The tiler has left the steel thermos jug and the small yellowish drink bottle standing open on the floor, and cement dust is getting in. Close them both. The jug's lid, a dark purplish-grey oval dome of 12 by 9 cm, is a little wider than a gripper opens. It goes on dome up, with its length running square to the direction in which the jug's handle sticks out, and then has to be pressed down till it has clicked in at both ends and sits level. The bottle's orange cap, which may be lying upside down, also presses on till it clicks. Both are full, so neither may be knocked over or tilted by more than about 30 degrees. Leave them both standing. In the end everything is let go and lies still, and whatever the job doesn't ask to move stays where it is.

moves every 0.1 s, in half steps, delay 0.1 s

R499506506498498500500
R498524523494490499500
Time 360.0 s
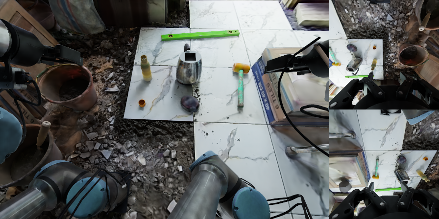C565 R582586320502587549400499505088 L425581328506586551400503506087

R493554550487478498500
R483594584481462497500
R462638615475448495500
R433684641468434492500
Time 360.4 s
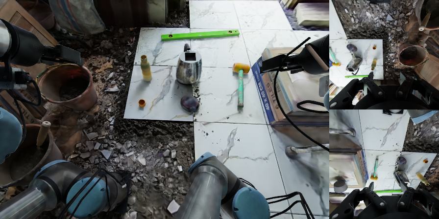C565 R582591325498589545400499498088 L425581328506586551400503506087

R436656616474446493500
R405688621470438489500
R367720618467430486500
R387682590473442489500
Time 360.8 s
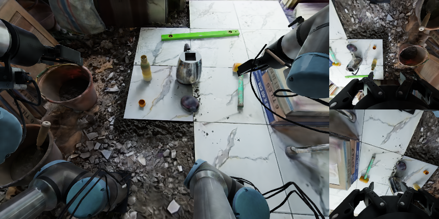C565 R574611341492594532404501473088 L425581328506586551400503506087

R351716585471434485500
R384662556479452488500
R352696548477442484500
R325722532474436482500
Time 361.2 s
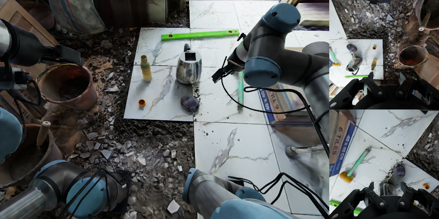C565 R558635351490598519414501449088 L425581328506586551400503506087

R355684521479448486500
R340698505479444484500
R345692488481446483500
R353680476483450483500
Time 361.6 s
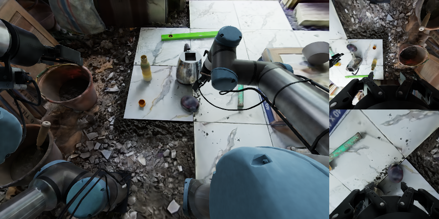C565 R540659355494600507428501431088 L425581328506586551400503506087

R381648473487458486500
R419602478490472490500
R450562485495482495500
R474532493497490496500
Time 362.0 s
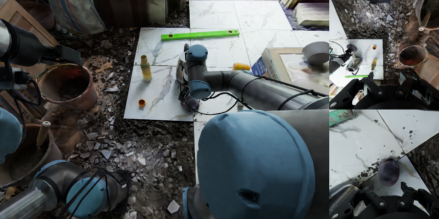C565 R525677352499600501442500419088 L425581328506586551400503506087

R487516496
R493508497
R498504498
hold
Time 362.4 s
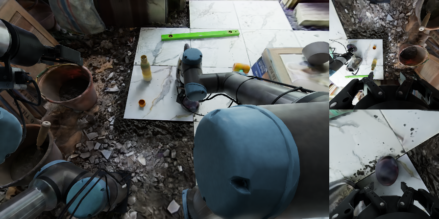C565 R523680351500600500444500417088 L425581328506586551400503506087

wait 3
R500504500
R500508502500502500500
R500516502500504500500
R502524502500506500500
R502530502
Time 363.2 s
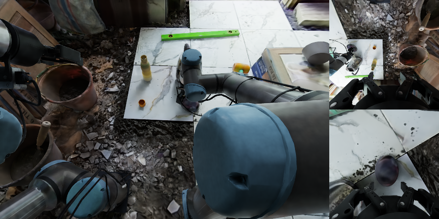C565 R523681351500600500444500417088 L425581328506586551400503506087

R504534499
R504528499
R506526499
R506526497
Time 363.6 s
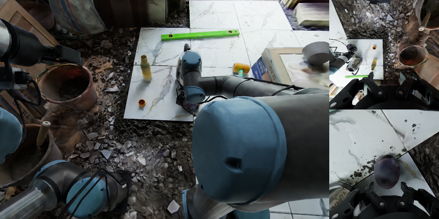C565 R523684351500600500443500418088 L425581328506586551400503506087

R506522497
R506522497
R506520497
R506516497
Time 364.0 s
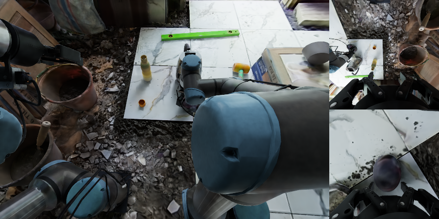C565 R523687351500600500442500418088 L425581328506586551400503506087

R506514499
R506512499
R504508499
R502504500
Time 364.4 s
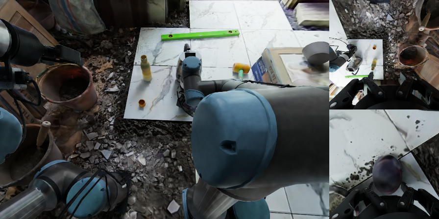C565 R524689351500600500442500418088 L425581328506586551400503506087

R502502500500502500460
R502502500500502500460
R502502500500502500460
hold
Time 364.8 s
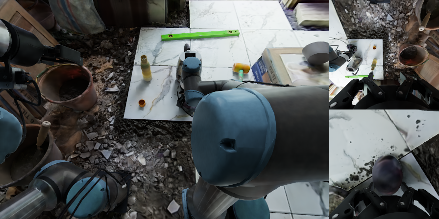C565 R524690351500600500442500418084 L425581328506586551400503506087

R500500500500500500460
R500500500500500500460
R500488500500500500460
R500476500
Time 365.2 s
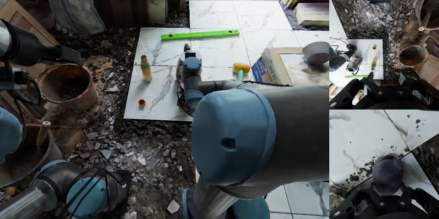C565 R524690351500600500442500419081 L425581328506586551400503506087

R500464500
R498460502
R499468504
R499478504
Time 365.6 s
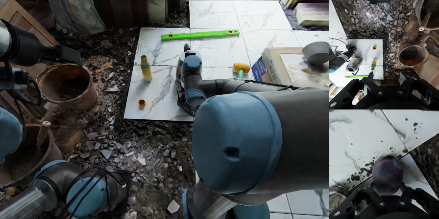C565 R524687350500600499442500419081 L425581328506586551400503506087

R499486504
R499490504
R498492502
R498494502
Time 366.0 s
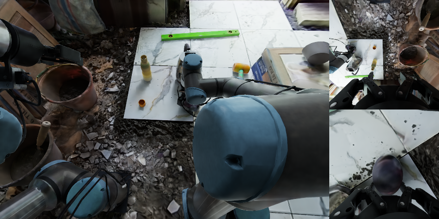C565 R524685350500600499442500419081 L425581328506586551400503506087

R500496502
hold
hold
hold
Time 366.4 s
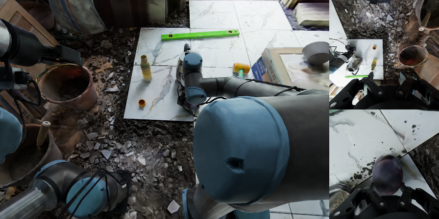C565 R524685351500600500442500419081 L425581328506586551400503506087

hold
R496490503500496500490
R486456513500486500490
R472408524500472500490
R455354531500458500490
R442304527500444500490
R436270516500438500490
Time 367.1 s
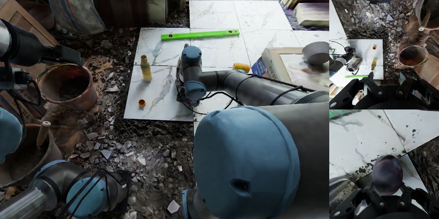C565 R521675353500600500450500413078 L425581328506586551400503506087

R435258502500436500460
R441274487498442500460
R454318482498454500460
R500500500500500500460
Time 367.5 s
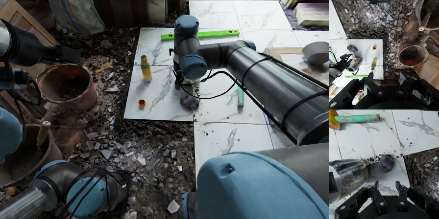C565 R514648355500600500474500403057 L425581328506586551400503506087

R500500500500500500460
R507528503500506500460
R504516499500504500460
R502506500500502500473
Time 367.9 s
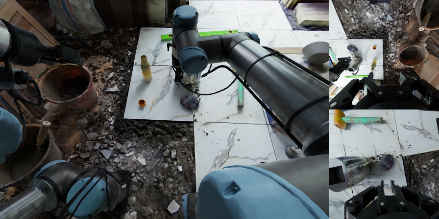C565 R513644354500600500477500403021 L425581328506586551400503506087

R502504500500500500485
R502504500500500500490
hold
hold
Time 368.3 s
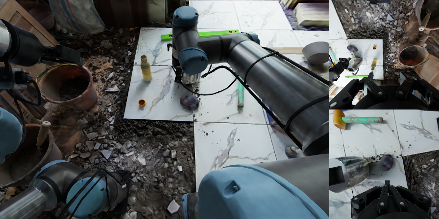C565 R513644355500600501477501403001 L425581328506586551400503506087

hold
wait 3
R500502500498500500540
R500504500498500500540
R500504500498500500540
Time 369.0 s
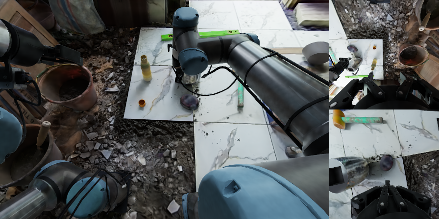C565 R513645354500600500477500403000 L425581328506586551400503506087

R500502500500500500540
R498500500500500500540
R498498500500500500540
R498498500500500500540
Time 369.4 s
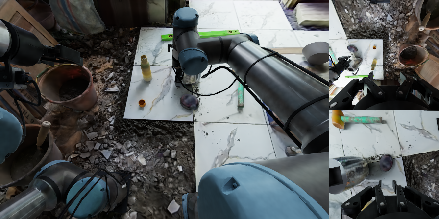C565 R513645354500600500477500403040 L425581328506586551400503506087

R500498500500500500540
R500498500500500500537
R500500500500500500522
R500500500500500500510
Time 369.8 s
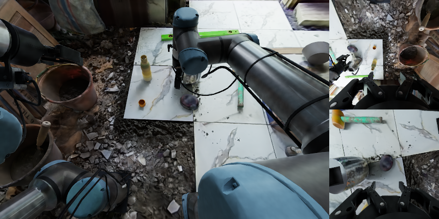C565 R513645354500600500477500403079 L425581328506586551400503506087

R505522503500506500507
R518574509500516500500
R534642510500530500500
R551700503500544500500
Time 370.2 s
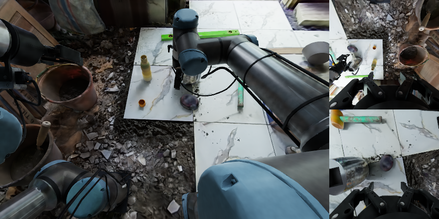C565 R514648355500600500474500403088 L425581328506586551400503506087

R559720491500548500500
R554692482500544500500
R539638483500532500500
R526584485500520500500
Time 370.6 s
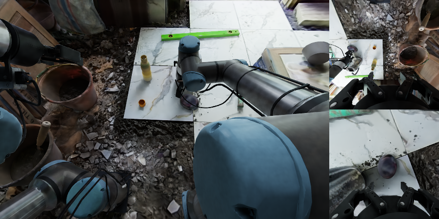C565 R520672355500600500458500409088 L425581328506586551400503506087

R514546489500510500500
R507522495
R503512495
R504506497
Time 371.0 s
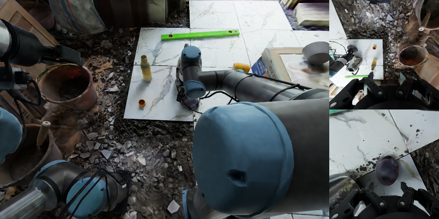C565 R522679354500600500452500412088 L425581328506586551400503506087

R502504498
hold
hold
hold
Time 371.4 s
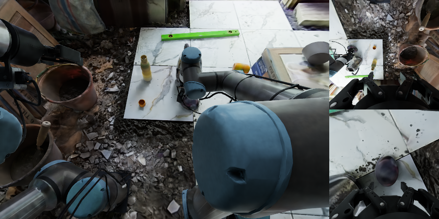C565 R522680353500600500452500412088 L425581328506586551400503506087

hold
R500504500
R500508500
R500518500500498500500
R498526498
R500532498
R502534498
R502528498
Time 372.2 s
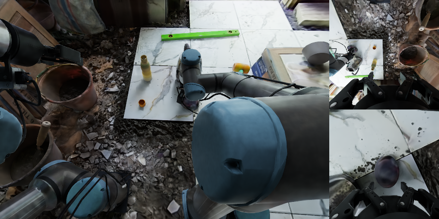C565 R522683353500600500452500412088 L425581328506586551400503506087

R504526497
R504524497
R504522497
R506522497
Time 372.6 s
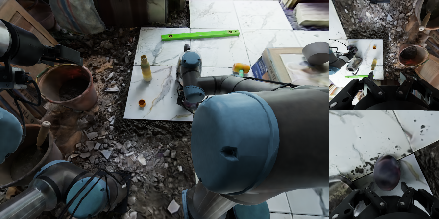C565 R523686353500600500452500412088 L425581328506586551400503506087

R506520497
R506516497
R506514497
R506512499
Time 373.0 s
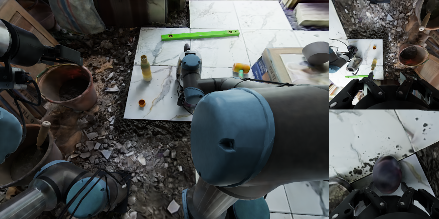C565 R523688352500600500452500412088 L425581328506586551400503506087

R504508499
R502506500
R502504500500498500460
R500502500500498500460
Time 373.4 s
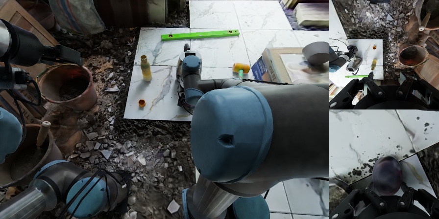C565 R524689352500600500452500412088 L425581328506586551400503506087

R500502500500498500460
hold
R500500500500500500460
R500500500500500500460
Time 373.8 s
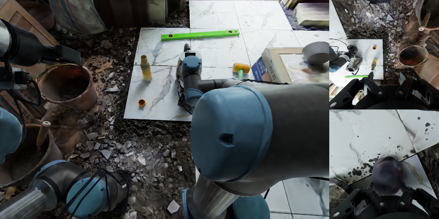C565 R524690352500600500453500412083 L425581328506586551400503506087

R500488500500500500460
R500476500
R500464500
R500460502
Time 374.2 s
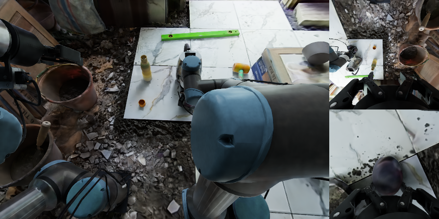C565 R524689352500600500453500412083 L425581328506586551400503506087

R498468502
R498478502
R498486502
R498490502
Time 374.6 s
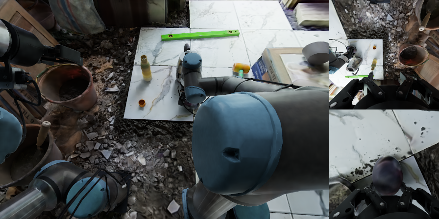C565 R524686352500600500453500412083 L425581328506586551400503506087

R498492502
R498494502
R498496502
hold
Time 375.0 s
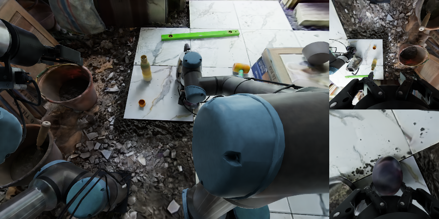C565 R524685352500600500453500412083 L425581328506586551400503506087

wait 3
R502500502500502500490
R507496505500508500490
R514488512500518500490
R524478520500530500490
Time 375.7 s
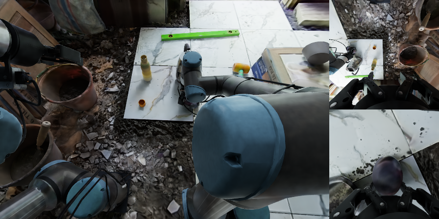C565 R524684352500600500452500412083 L425581328506586551400503506087

R536466528500542500490
R545454536500554500490
R554444541500566500490
R563434545500576500490
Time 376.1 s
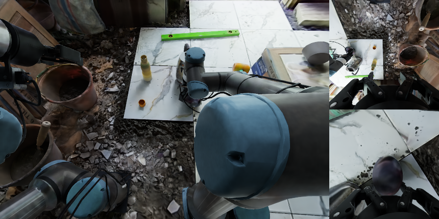C565 R527681356500600500439500421083 L425581328506586551400503506087

R572426548500586500490
R578418549500592500490
R584412547500598500490
R588406547500602500490
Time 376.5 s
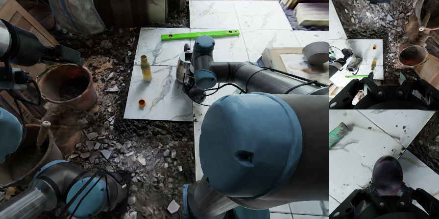C565 R535672361500600500416500446083 L425581328506586551400503506087

R594402544500604500490
R595400539500606500490
R596398533500606500490
R595398527500604500490
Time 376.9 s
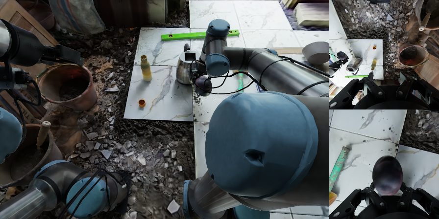C565 R546661367500600500401500486083 L425581328506586551400503506087

R591400522500600500490
R586404516500596500490
R581408511500590500490
R575416508500582500490
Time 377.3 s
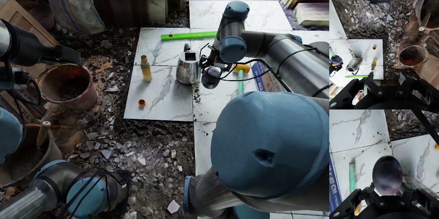C565 R557649370500600500404500528083 L425581328506586551400503506087

R566426504500574500490
R557436502500562500490
R545448500500550500490
R533462500500536500490
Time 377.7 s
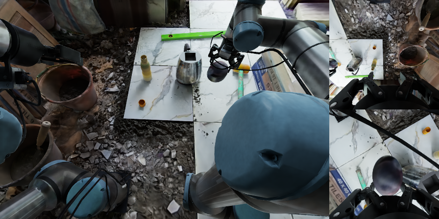C565 R565639371500600500418500557083 L425581328506586551400503506087

R522476500500522500490
R514486499500514500490
R508494501500506500490
R504496499
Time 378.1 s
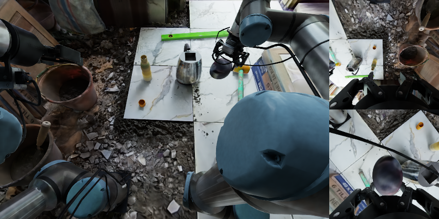C565 R568636371500600500425500566083 L425581328506586551400503506087

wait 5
R498500502500502500490
R492500510500508500490
R482500522500518500490
R470500534500528498490
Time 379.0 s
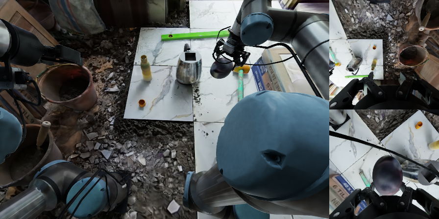C565 R568635371500600500426500568083 L425581328506586551400503506087

R456502547500538498490
R444502557499548496490
R433502565499556496490
R424504571501562496490
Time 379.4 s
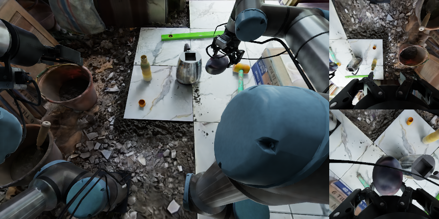C565 R564635376501600500437501578083 L425581328506586551400503506087

R414504575501564496490
R410506576501566496490
R406508572501566496490
R407510568503564495490
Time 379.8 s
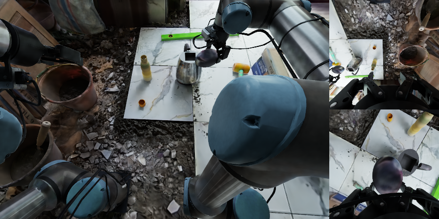C565 R554635385503600500460501592083 L425581328506586551400503506087

R411510559503560495490
R420510551503552495490
R432510541501542496490
R449510530502532498490
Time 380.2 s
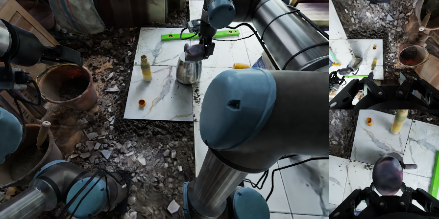C565 R544635392505600500484500599083 L425581328506586551400503506087

R465508519500520498490
R479506510500512498490
R489506506
R494504503
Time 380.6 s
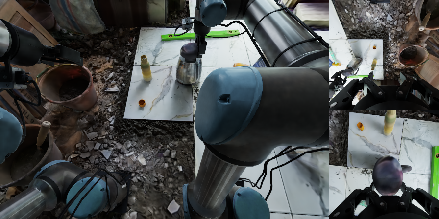C565 R539636395506600500495500600083 L425581328506586551400503506087

R496504501
R496504501
R498504500
R498504500
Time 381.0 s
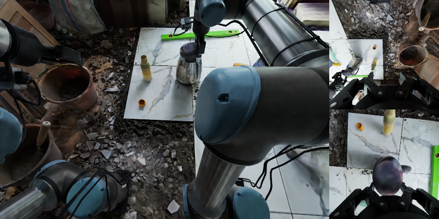C565 R538636395506600500496500600083 L425581328506586551400503506087

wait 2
R500504500
R500508500
R500516500
R500526500
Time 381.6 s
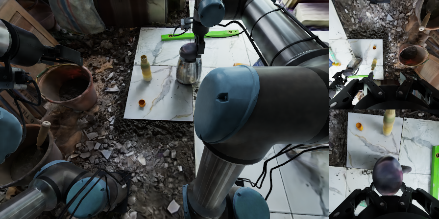C565 R538637396506600500496500600083 L425581328506586551400503506087

R500528500
R500530502
R500526502
R500524502
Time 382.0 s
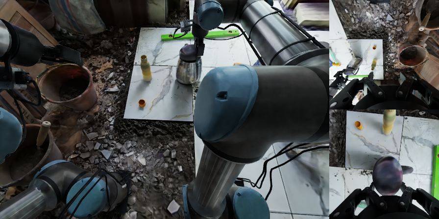C565 R538640396506600500496500600083 L425581328506586551400503506087

R500522500
R500522500
R500522500
R500522498
